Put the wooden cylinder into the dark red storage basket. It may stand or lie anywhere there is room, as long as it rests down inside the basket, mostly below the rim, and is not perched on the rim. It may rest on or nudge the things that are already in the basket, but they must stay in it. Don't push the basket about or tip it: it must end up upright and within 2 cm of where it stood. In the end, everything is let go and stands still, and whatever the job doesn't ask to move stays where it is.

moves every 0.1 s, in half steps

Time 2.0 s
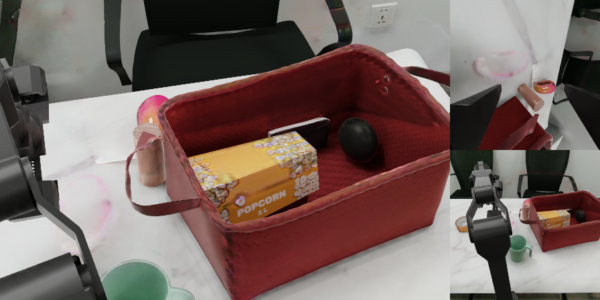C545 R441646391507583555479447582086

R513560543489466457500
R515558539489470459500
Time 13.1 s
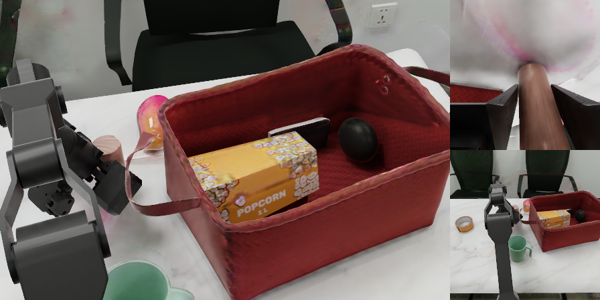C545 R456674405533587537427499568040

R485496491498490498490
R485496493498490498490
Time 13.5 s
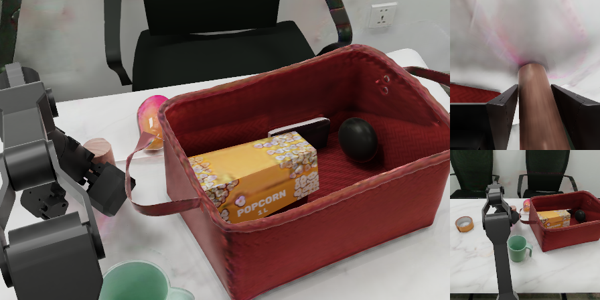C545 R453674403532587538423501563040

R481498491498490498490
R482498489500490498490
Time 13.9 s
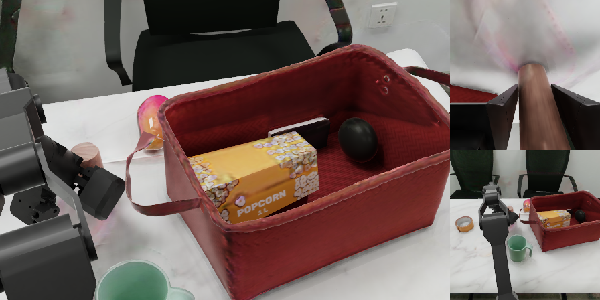C545 R449674401531587539419502558040

R478496488500494500490
R478498486500494500490
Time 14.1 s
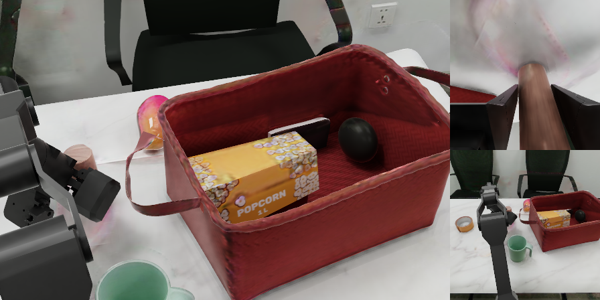C545 R447674400530587540418503557040

R485496491
R487498492500496500490
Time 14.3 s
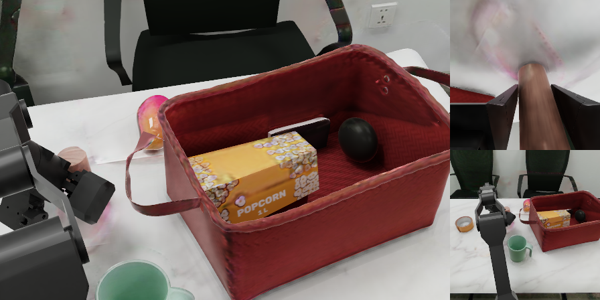C545 R446674399529587540417503555040

R485496491
R483496491500496500490
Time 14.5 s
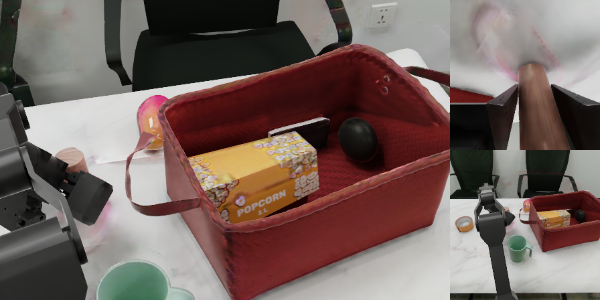C545 R444674398529587540416503554040

R483498491502494500490
R487498492
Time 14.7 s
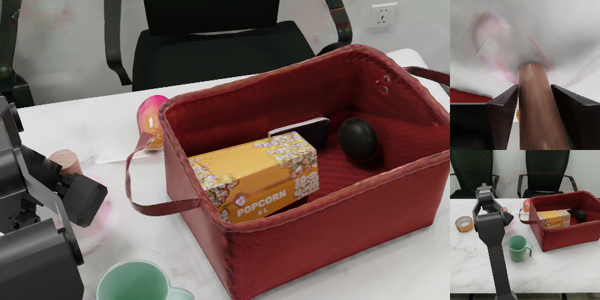C545 R443674397528587541415502553040

R489498494
R489496496500498500490
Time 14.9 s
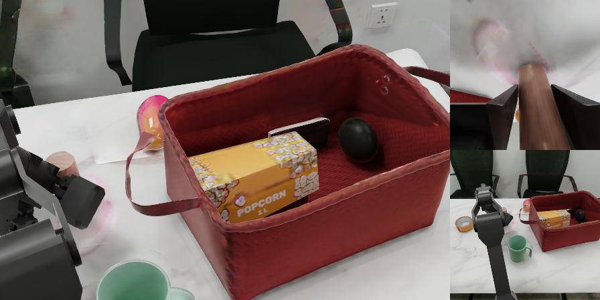C545 R442674396528587541415503552040

R492496497
R494498497500498500490
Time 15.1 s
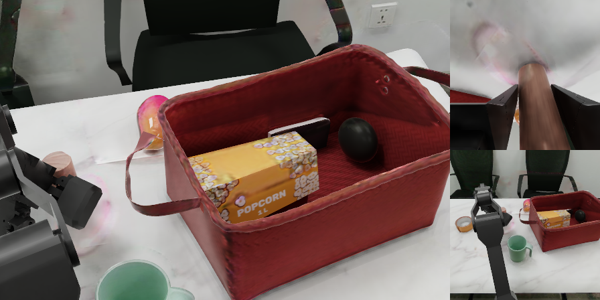C545 R441674396528587541415503552040

R492498497
R491500494502496500490
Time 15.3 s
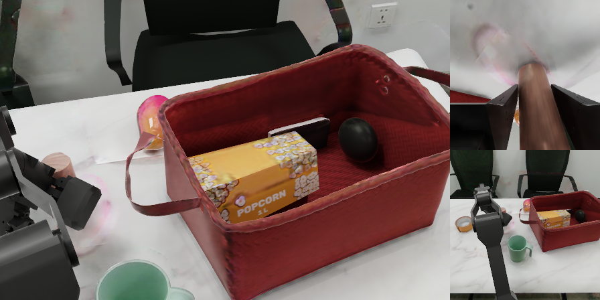C545 R441674396528587541414503552040

R489498496
R491500494
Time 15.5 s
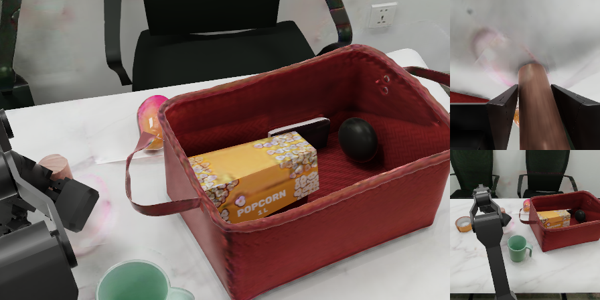C545 R440674395527587542414502551040

R492498497
R494500497500498498490
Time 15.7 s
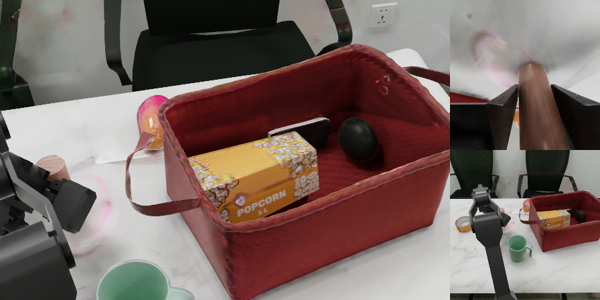C545 R439674395527587542414502550040

R494498497
R493500495500498500490
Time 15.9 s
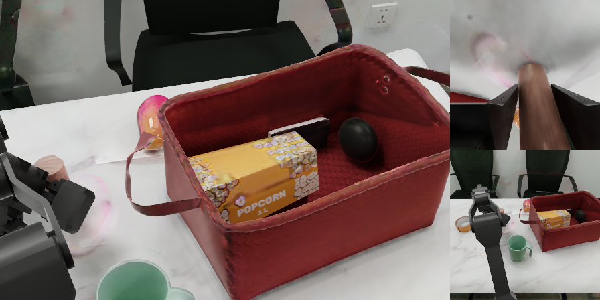C545 R438674394527587542413503550040

R492500497
R492502497500498500490
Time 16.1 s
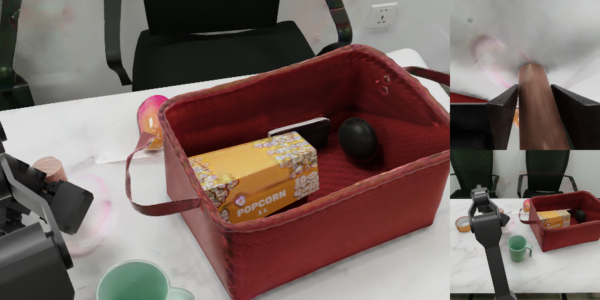C545 R438674394527587542413503550040

R492500497
R496500497500498500540
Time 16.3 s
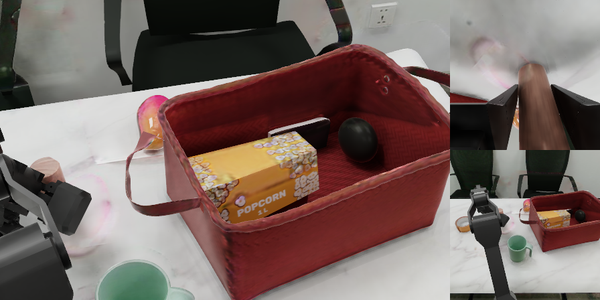C545 R437674394526587542413503549040

R498498498500498500540
R498500498500498500540
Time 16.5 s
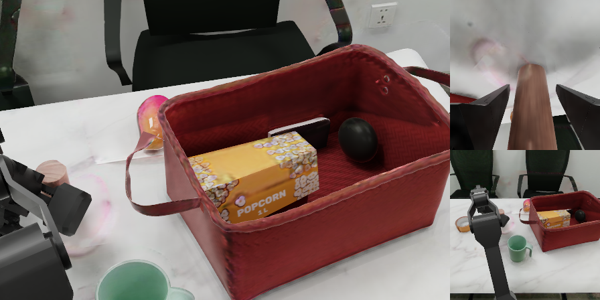C545 R437675394526587542413503549073

R500500500500500500523
hold
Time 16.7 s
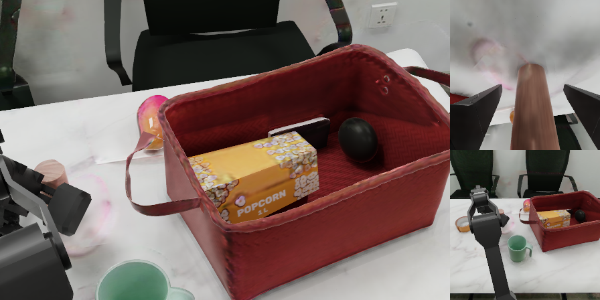C545 R437675394526587542413503549084

hold
hold
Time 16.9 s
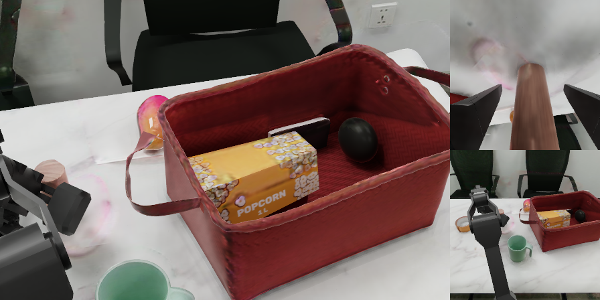C545 R437674394526587542413503549084

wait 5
R500478500502504502500
R502458502503510505500
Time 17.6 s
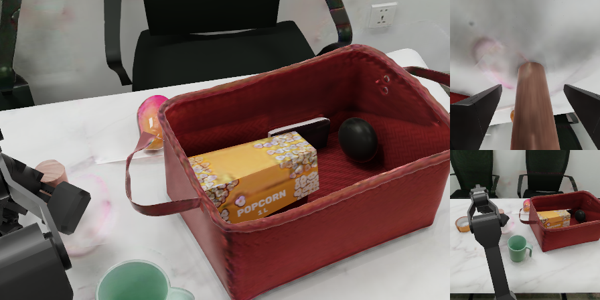C545 R437672394526587542413502550084

R501440504508522512500
R503436505509530516500
